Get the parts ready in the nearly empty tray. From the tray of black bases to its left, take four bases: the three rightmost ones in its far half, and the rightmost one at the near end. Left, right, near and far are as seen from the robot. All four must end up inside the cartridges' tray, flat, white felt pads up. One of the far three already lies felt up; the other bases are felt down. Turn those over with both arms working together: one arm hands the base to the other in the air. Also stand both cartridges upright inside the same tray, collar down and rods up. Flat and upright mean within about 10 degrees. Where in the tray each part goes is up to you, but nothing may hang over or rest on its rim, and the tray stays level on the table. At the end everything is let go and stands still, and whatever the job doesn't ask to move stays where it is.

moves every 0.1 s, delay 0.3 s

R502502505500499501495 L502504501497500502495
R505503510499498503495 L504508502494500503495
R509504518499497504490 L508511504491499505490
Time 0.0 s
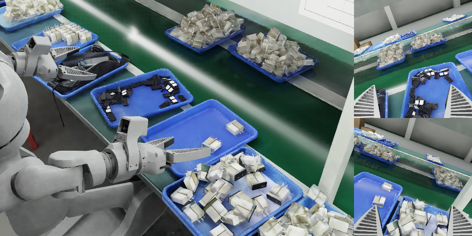C539 R508669439572536559569468435119e369635353 L424669538573536558550530419119e282608490

R513503524499496505490 L510516505487499508490e514537512
R516504530499495506490 L513513507487500508490e522543522
R518503534499494506490 L515510510488499507490
R515500527500496504490 L512505512493499505490
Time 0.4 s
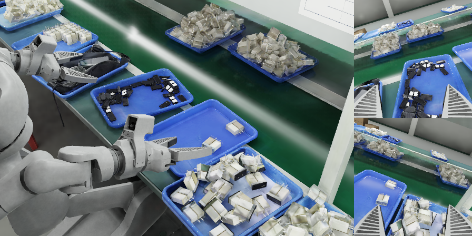C539 R510672443568542561573471438107e376644355 L425675538569549553549522416108e285613493

R515500526499496504490 L513505512493500505490
R515505530498495507490 L512512509490499507490
R515501525499496505490e555523526 L510508510493499506490
R517500526499496504490e550515527 L511508509493500507490e527460546
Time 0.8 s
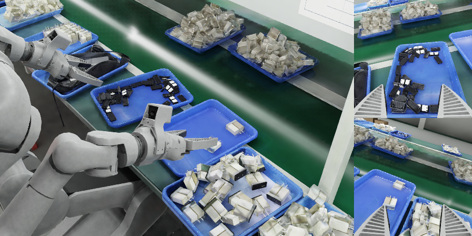C539 R515675454559549564579478443090e398663362 L429681539563565543548511413092e294625504

R516506531499495507490 L511516503490499509490e535444551
R515502524499496505490 L508513506494499508490
R515502525499496505490 L509512503495499509490
R514506531499495507490 L510519495493499512490
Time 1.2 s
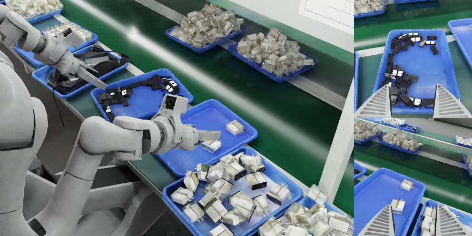C539 R520679464550556566585485450073e420672372 L432688539555577532548502412075e306617521

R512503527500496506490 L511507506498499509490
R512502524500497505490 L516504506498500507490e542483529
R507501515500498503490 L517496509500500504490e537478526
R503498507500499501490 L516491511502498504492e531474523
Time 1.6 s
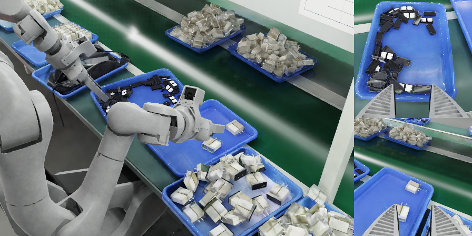C539 R525682474540562567589491455055e434674386 L433699534542588522548499412059e321601535

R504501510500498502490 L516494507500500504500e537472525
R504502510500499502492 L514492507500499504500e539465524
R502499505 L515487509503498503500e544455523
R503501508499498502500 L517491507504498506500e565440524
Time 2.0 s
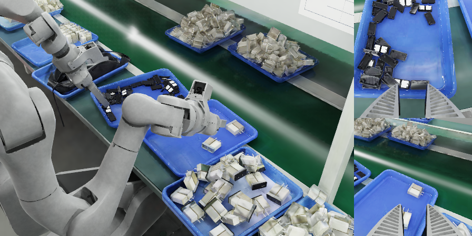C539 R528683479536564568590494458038e440673392 L434704532536591518548499412045e330598541

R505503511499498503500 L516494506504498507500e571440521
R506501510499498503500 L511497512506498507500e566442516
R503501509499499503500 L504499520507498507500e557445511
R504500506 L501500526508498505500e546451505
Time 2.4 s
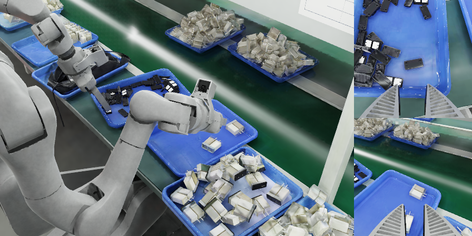C539 R529684482533565569591496459032e443672394 L437706528533593514548497412045e339594546

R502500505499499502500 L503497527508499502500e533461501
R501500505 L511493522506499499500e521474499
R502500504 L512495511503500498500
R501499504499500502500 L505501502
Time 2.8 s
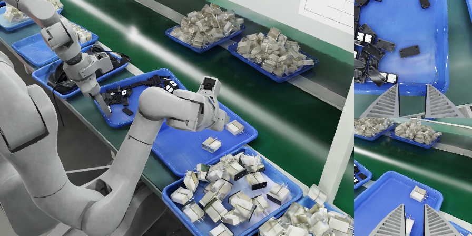C539 R531685485530566569592499461032e447671396 L436710527525596516549502413045e354585550

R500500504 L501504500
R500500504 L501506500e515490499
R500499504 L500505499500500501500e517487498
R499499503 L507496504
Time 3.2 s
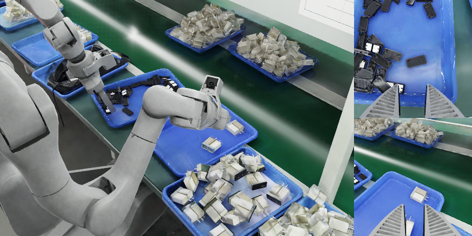C539 R532685487529566569592499462032e448671397 L439709531526594520549505413045e359579550

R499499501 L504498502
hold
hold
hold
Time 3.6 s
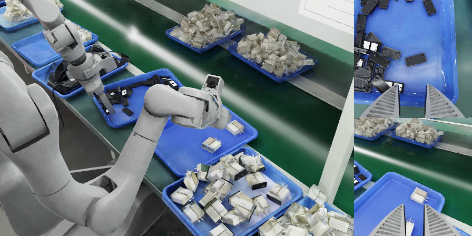C539 R532686487529566569592500462032e449671398 L439711531525595520549505413045e364576550

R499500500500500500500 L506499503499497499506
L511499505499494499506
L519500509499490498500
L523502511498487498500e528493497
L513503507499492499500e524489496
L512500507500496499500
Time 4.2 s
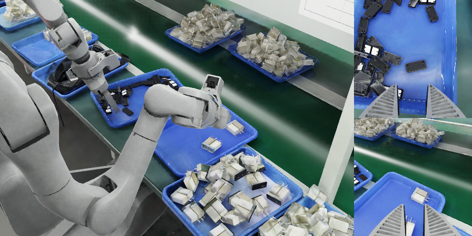C539 R532686488529566569592500462032e449671398 L443710533526594520555503416049e366576549

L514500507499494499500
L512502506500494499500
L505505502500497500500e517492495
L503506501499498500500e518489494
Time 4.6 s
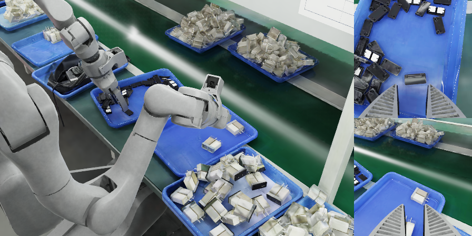C539 R532685488529566569592500462032e449671398 L449711536525594521564500423050e374573548

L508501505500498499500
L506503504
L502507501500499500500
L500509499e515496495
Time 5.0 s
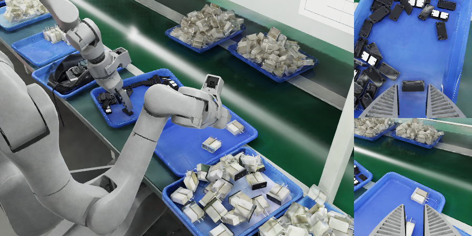C539 R532685488529566569592500462032e449671398 L452712537525594522568499427050e379571547

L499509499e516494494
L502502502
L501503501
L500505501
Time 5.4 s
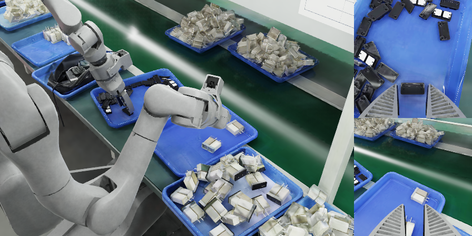C539 R532685488529566569592500462032e449671398 L453715537524595522570499428050e383571546

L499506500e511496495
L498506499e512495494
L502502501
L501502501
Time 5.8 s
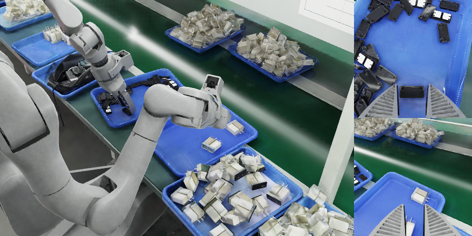C539 R532685488529566569592500462032e449671398 L453716537525594522569499428050e385570545

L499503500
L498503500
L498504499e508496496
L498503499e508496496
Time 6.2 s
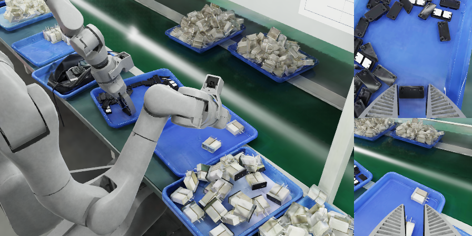C539 R532685488529566569592500462032e449671398 L454717538525594522569499428050e389569543

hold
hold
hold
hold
